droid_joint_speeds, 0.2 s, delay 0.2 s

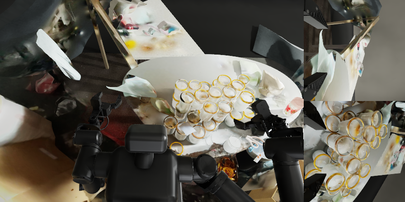R joints 89 -43 -121 -136 -64 48 53, 299 -486 272, 64 19 -74, 54 -80 26, 108. L joints 6 7 14 -157 13 71 -10, 479 235 159, 96 -14 -26, -14 -99 1, 108. Camera -168 -27 1103, 53 1 -85, 3 -100 1

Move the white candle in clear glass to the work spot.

[0.89, 0.00, 0.07, 0.01, 0.92, -0.90, 0.43, 0.00, 0.00, 0.00, 0.00, 0.00, 0.00, 0.00, 0.00, 0.00]
